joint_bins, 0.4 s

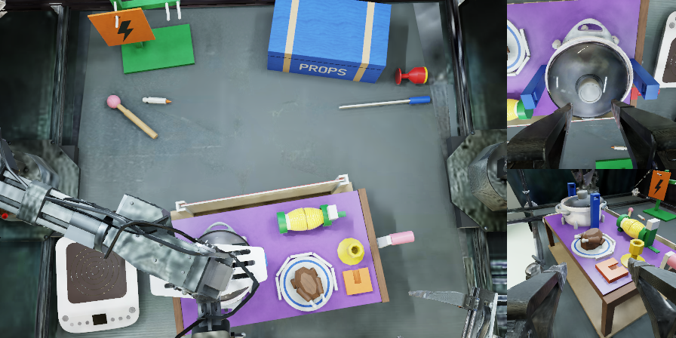R joints 81 10 36 -78 95 138, -241 -220 202, 34 94 -9, 94 -34 1, 63. L joints -23 13 -16 -1 92 60, -157 75 231, -1 1 -100, -11 99 1, 40. Camera -163 12 949, 21 1 -98, -2 -100 -1

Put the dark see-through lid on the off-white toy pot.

128 128 128 128 128 128 254 121 133 132 140 124 121 162
